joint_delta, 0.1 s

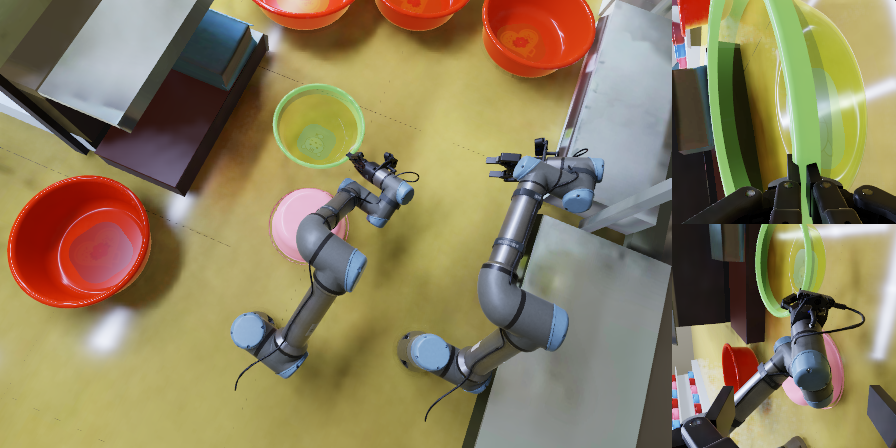R joints -109 -112 -68 -111 151 -24, 597 -409 410, 12 88 -47, -7 -46 -89, 87. L joints -119 -140 -83 -22 153 28, 712 34 123, 60 69 -41, -27 -31 -91, 6. Camera -17 72 1676, 27 -1 -96, 11 -99 4

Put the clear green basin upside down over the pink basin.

R500500500500500500501 L500529501472500501494
